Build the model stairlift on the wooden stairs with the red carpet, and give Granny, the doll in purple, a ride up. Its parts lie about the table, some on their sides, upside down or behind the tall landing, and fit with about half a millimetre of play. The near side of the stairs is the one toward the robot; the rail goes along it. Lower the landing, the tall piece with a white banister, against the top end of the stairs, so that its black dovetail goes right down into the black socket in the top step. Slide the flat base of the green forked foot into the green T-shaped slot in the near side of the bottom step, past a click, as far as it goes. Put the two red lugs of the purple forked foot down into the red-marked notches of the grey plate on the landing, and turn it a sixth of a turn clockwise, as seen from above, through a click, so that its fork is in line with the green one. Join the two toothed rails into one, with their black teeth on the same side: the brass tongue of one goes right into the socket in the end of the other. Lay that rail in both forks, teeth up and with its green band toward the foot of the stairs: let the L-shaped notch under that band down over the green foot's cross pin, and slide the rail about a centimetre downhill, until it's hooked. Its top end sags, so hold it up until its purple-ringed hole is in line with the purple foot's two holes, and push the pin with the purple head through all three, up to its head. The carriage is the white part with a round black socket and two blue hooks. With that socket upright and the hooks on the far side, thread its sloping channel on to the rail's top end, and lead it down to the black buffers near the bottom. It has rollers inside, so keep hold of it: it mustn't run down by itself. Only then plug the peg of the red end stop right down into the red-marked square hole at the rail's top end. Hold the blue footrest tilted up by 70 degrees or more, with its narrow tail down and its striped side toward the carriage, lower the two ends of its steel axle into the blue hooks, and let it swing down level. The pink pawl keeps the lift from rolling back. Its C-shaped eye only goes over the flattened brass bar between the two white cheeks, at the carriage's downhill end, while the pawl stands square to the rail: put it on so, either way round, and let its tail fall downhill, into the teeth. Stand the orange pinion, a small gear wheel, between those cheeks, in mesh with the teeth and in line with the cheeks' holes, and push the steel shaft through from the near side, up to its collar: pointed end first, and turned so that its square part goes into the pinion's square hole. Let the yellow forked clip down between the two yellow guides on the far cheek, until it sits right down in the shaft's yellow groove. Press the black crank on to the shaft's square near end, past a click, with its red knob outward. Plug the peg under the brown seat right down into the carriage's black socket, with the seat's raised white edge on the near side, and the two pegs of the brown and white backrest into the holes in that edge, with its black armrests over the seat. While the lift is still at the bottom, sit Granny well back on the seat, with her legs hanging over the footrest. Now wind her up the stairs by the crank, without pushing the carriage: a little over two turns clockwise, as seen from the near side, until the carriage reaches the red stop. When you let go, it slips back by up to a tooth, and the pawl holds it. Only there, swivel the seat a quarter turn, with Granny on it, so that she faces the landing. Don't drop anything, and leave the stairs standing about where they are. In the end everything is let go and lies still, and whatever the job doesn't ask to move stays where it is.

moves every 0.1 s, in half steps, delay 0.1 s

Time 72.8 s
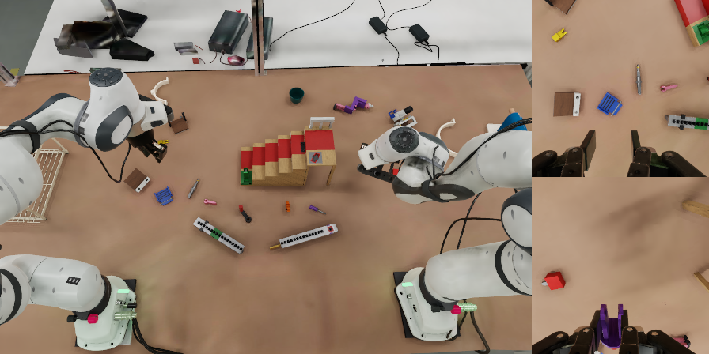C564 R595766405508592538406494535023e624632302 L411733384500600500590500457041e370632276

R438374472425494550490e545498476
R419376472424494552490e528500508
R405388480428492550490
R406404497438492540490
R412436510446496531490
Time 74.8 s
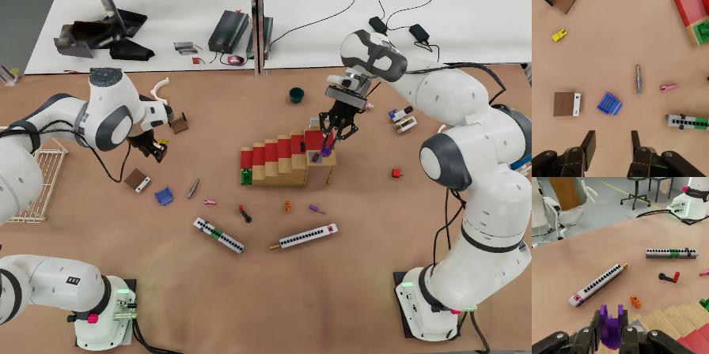C564 R546740397462559429412500548023e605652343 L411733384500600500590500457041e370632276

R467510520487502513490
R472512518490502513490
R475512515490502513490
R475508515490502513490
R476508513492502514490
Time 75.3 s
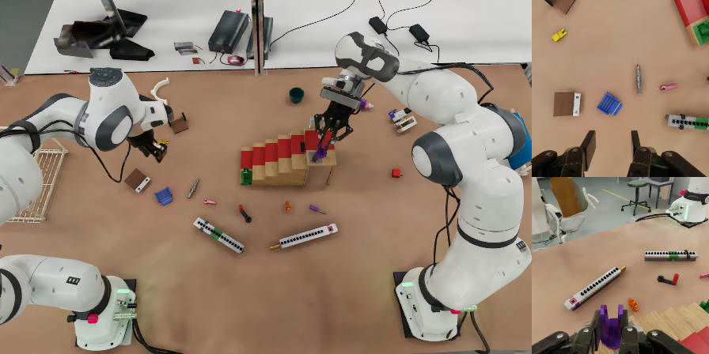C564 R544744398461556427412502548023e603656347 L411733384500600500590500457041e370632276

R477508514493502512490
R479510515493502512490
R479506515494502513490
R480502518494502513490
R478500517494502513490
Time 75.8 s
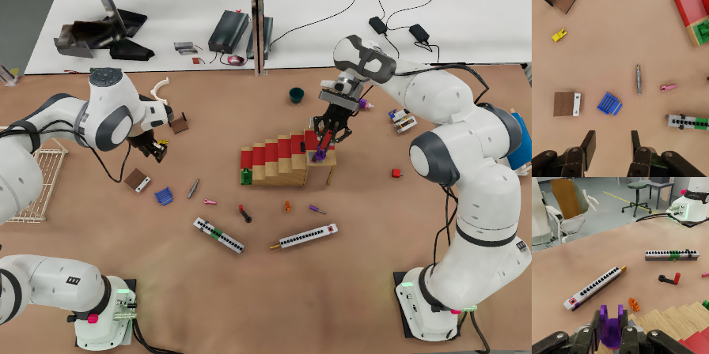C564 R544746398462555426412503548023e603657348 L411733384500600500590500457041e370632276

R478498517496502514490
R478496517496502514490
R479496515496502514490
R484498514495500511490
R492502509498498508490
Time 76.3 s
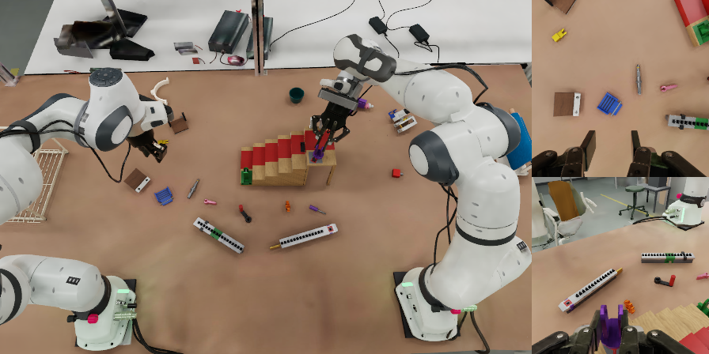C564 R541745399459553426413500549023e603658349 L411733384500600500590500457041e370632276

R497502505
hold
R499496497
R500494496
R500494496
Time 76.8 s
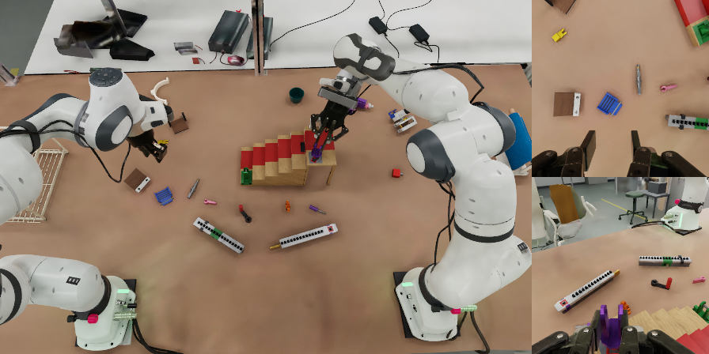C564 R541746400458551425412499548023e603660351 L411733384500600500590500457041e370632276

R502496497
R502498497
R502498497
R502498497
R502498497
R502498497
R502498497
R502498497
R503500495
R503502495
R503502495
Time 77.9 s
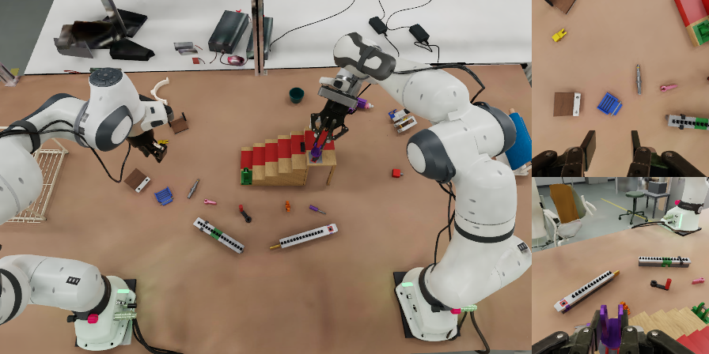C564 R541745400458552425412498548023e603660351 L411733384500600500590500457041e370632276

R503504495
R502502497
hold
hold
hold
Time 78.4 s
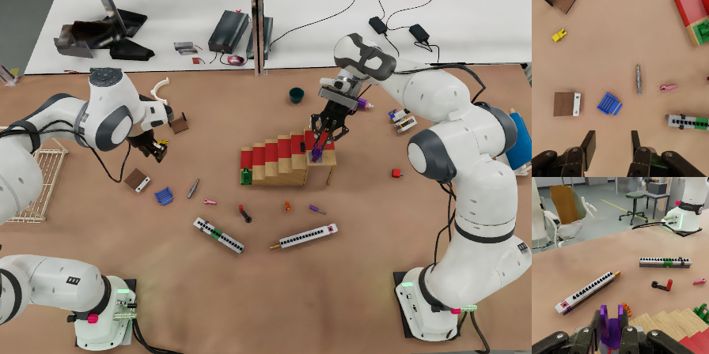C564 R541745400458551425412499548023e603659351 L411733384500600500590500457041e370632276

R501504503
R501504503
R501504503
R501504503
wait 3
R501504498498502499490
R499508497
R499512497
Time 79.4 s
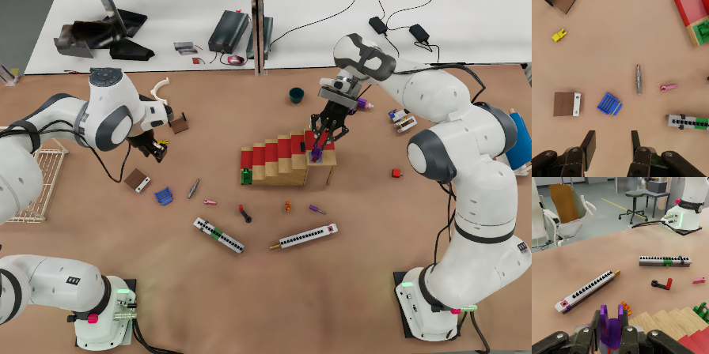C564 R541746400458552425412499548023e603659351 L411733384500600500590500457041e370632276

R498514499
R498512499
R497512501
R497510501
R496508502
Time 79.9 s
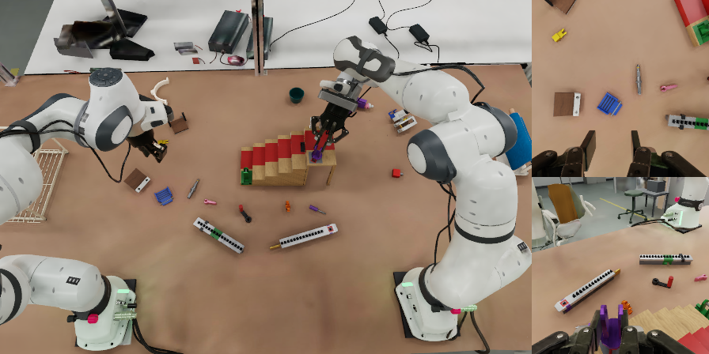C564 R541748399458552426413500549023e603659351 L411733384500600500590500457041e370632276

R498506503
R498504503
R498504503
R498504503
R498504503
R498504503
R498504503
R498504503
R498502503
R498502503
R498500503
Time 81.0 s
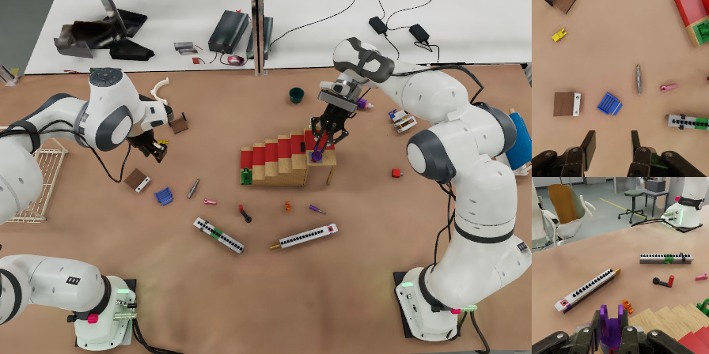C564 R541749399458552425413500549023e603660351 L411733384500600500590500457041e370632276

R497498505
R497496505
R497496505
R498498503
hold
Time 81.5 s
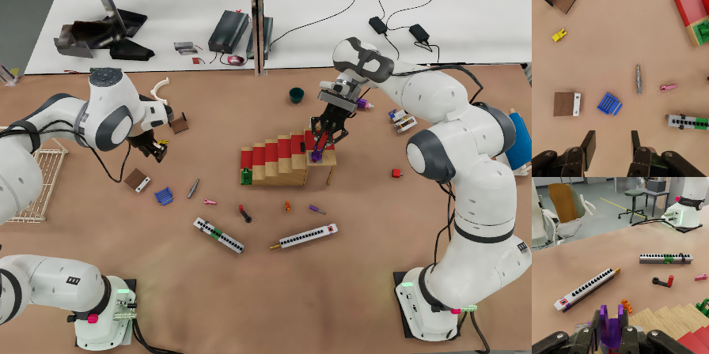C564 R541749399458552426413499549023e603660351 L411733384500600500590500457041e370632276

hold
hold
hold
hold
R498496499
R498496499
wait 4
R501500498
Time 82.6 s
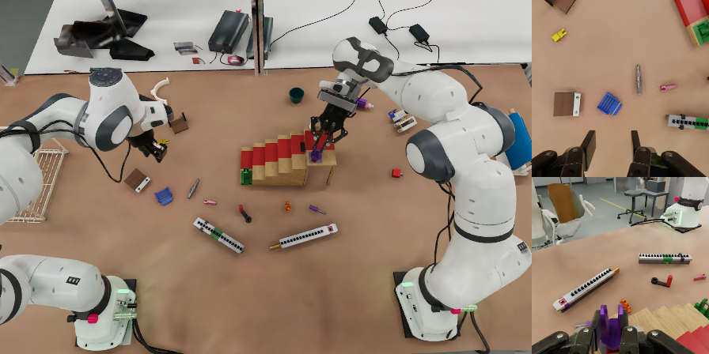C564 R541749400458551425413499549023e603660351 L411733384500600500590500457041e370632276

hold
R500502500
R500504500
R500506500
R500508500
R500510500
R500514500
R500518500
R499518502
R499520502
R501524503
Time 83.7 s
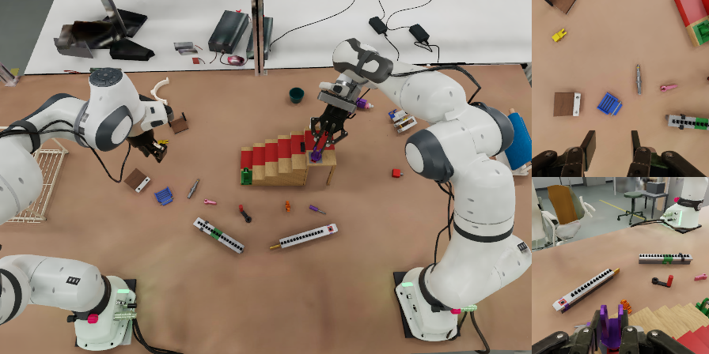C564 R541750399457551425413499549023e603661352 L411733384500600500590500457041e370632276

R502530504504500498490
R504530505
R502526504
R503520502
R502510501
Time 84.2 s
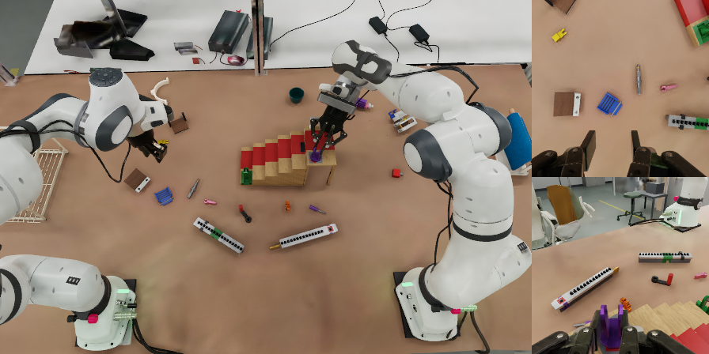C564 R541752400457550425413500550023e602662352 L411733384500600500590500457041e370632276

R500502500503498499490
R501502498
R501502498
R501504498
R501504498
R501504498
R501504498
R503504499
R503504499
R503504499
R503504499
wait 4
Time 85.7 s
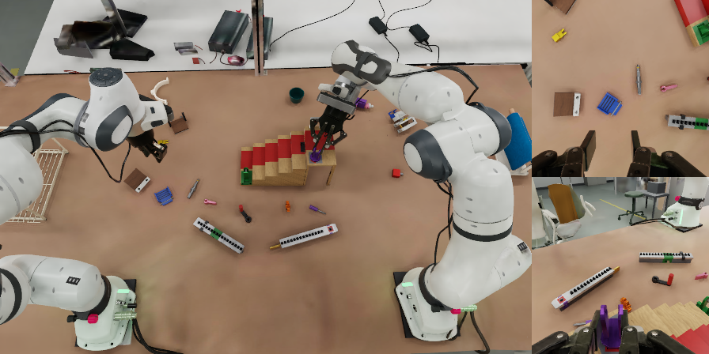C564 R540752400458551425413499549023e602661352 L411733384500600500590500457041e370632276

hold
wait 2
R503502499500516500490
R503502499500530500490
R503502499500544500490
R503502499499552502490
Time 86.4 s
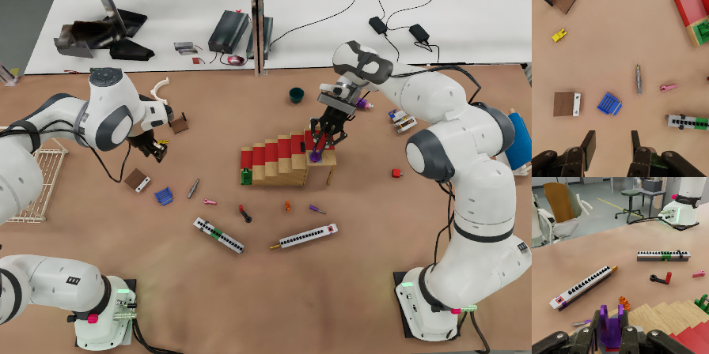C564 R541752400453552428416499554023e604658350 L411733384500600500590500457041e370632276

R503502499499556502490
R503502499499558502490
R503502499498558499490
R501502498498558499490
R503502499497558501490
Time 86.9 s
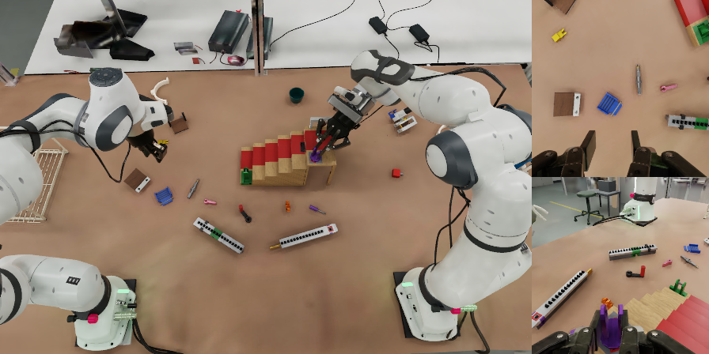C564 R541752400433552446436498577023e609649341 L411733384500600500590500457041e370632276

R503502499497558501490
R502502497497558501490
R502502497497558501490
R502502497498558499490
R502502497498556499490
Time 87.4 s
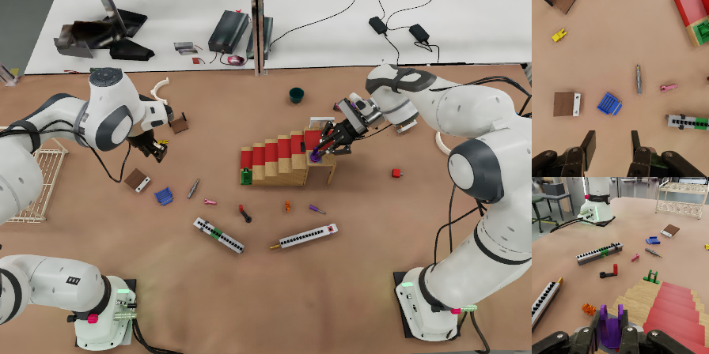C564 R541752400420551470464498593023e614641330 L411733384500600500590500457041e370632276

R502502497497556501490
R502502497497556501490
R502502497497556501490
R502502497497554501490
R502502497497540501490
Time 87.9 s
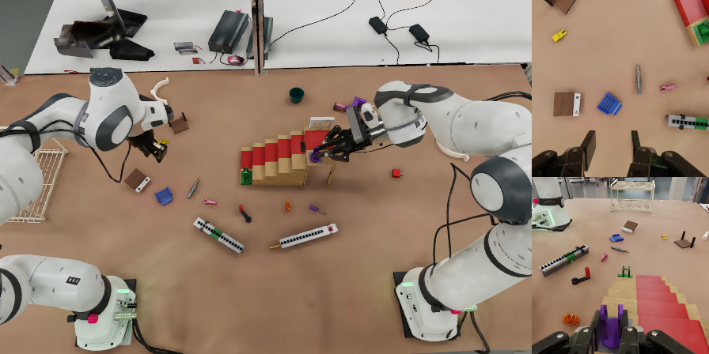C564 R541752400414551494492497600023e617636319 L411733384500600500590500457041e370632276

R502502497497524501490
R502502497496504502490
R504502498495488504490
R504502498495488504490
R504502498495490504490
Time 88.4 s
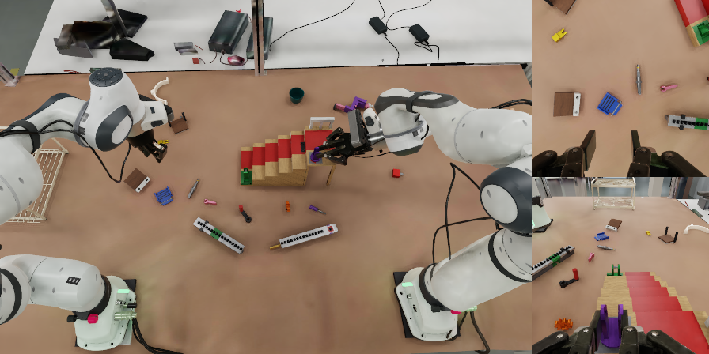C564 R541752399415553502500496600023e619635315 L411733384500600500590500457041e370632276

R503502499492494505490
R503502499493496503490
R503502499492498505490
R503502499492498505490
R503502499492498505490
R503502499492498505490
R503500499496498502518 L508492491500502500513
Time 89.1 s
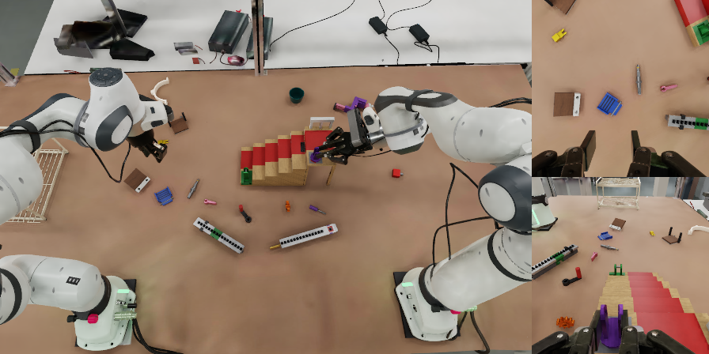C564 R541752399415553501498496600023e619635316 L411733384500600500590500457041e370632276

R501500498499500502518 L518484483499506502513
R503500499499500502518 L537496466501518503512
R503496499499500502512 L552512450501528505500
R497490501 L547518449501528505500
R500484504 L544532443501536505500
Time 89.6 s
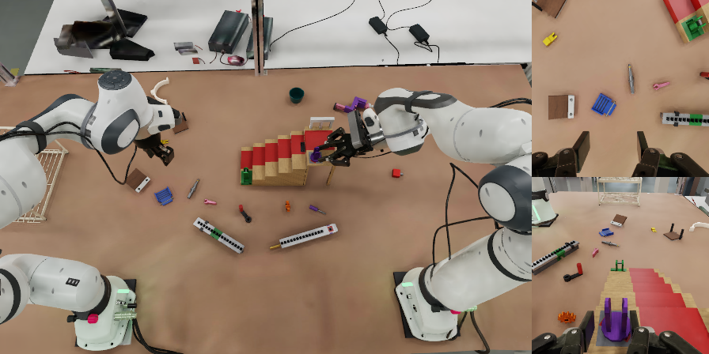C564 R542754399416555500497496600041e619635316 L419733380499600500586501449054e370632275

R504478505499500506500 L541540443504542505500
R506476506499500506500 L530536455504538505500
R515470507498502508500 L534540452504542505500
R522462506498502508500 L536542452506546506500
R519460504497502510500 L525534466504538505500
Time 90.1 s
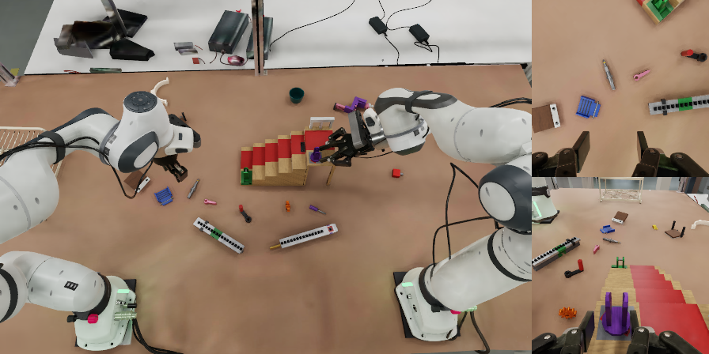C564 R544754399417556500496495600041e619635315 L429740371496600501573503431054e370632274

R525450501497502510500 L527538463505542508500
R530444497495502511500 L532540463505548508500
R538438495494502510500 L540546457504554509500
R544432494494504510500 L545552453501558510500
R549426492494504506500 L546554451501558510500
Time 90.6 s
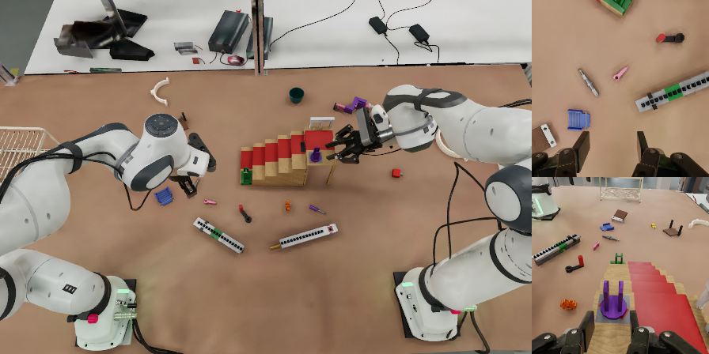C564 R551751400418557500496494600041e622634312 L437746362492600504551507414054e370632275

R553420490492504502500 L547554454501560510500
R565424486491506492500 L545552457500558512500
R577430486490508482500 L542550458500556512500
R560444485492508486500 L529538471499544509500
R563452485494510480500 L534536471498544508500
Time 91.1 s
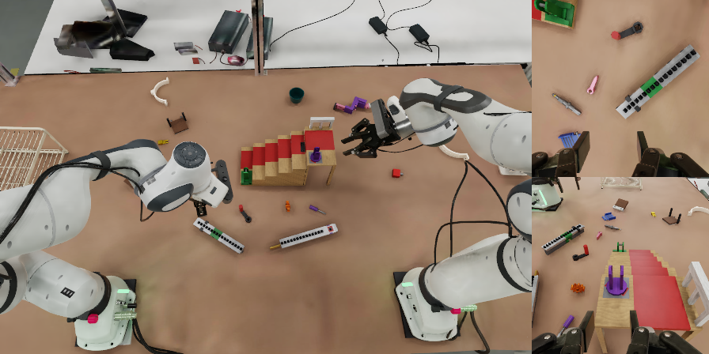C564 R563744400424565499496497600041e628632305 L446754353488599507523509403054e373632279

R569462483493510473500 L539538470498548508500
R578466484491510464500 L551542463497554510500
R578464487492512463500 L558548455495558511500
R574464486492512463500 L562552451494558513500
R572466485492514463500 L565554451493558512500
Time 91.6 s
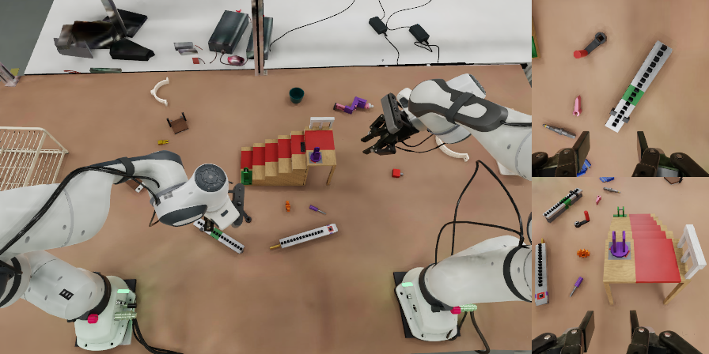C564 R580740399445583500498500600041e632632294 L456762344483598510490509401054e378632287

R548472487494512475500 L549540466495542509500
R546474486493510477500 L549542466493540508500
R550478483492510474500 L549542466492542509500
R545480483493510477500 L544538470495538509500
R548474482492510474500 L548546464493538508500
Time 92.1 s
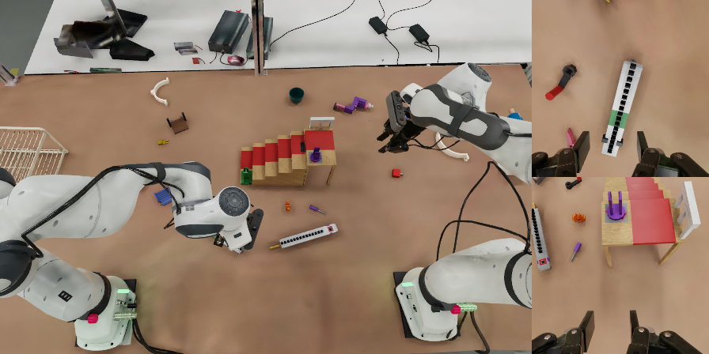C564 R591739398463593502502499600041e632632288 L464769337481597512468505405054e384634296

R555472482492512471500 L550554460494538510500
R551470482491512476500 L542550465495532509500
R556468485492512474500 L530556474495522509500
R560468485494512475500 L514556488497514505500
R559470484494512475500 L504552498500508504500
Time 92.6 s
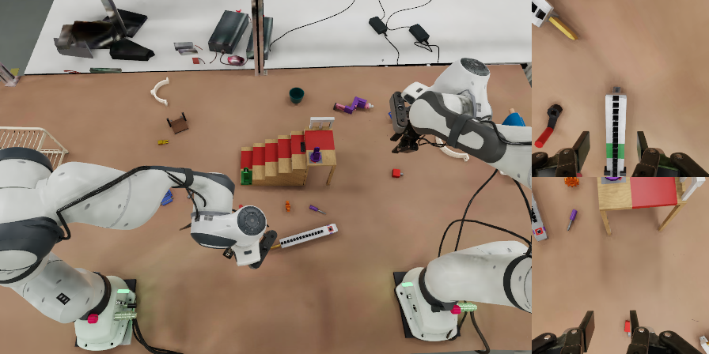C564 R602738397482598502505499600041e631632284 L472778329479597512450500413054e392638307

R540474484493510484500 L500536504
R533476485493510489500 L501520505
R530476485494510491500 L503506507
R531476488494510491500 L503500507
R527476486494510491500 L501498505
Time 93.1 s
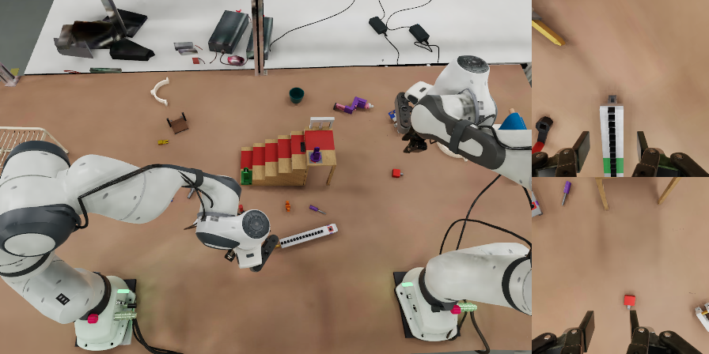C564 R610736397494600502506498600041e630632282 L473784329478597511448498414054e396641312

R524476487494510494500 L500498504
R520478486494510494500 L498498503
R520478486494510494500 L496498502
R520478486494510494500 L496498502
R516478486495508497500 L496498502
